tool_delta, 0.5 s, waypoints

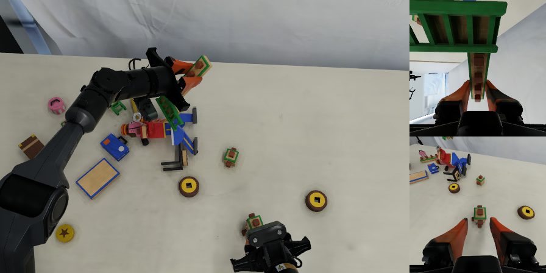R 121 887 214, -19 68 71, 96 -2 28, 49. L -30 763 552, 75 46 48, -49 -11 86, 31. Camera 989, 0 89 46, 100 0 0

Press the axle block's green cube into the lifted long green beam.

R485503510501497500501 L500500500500499499469
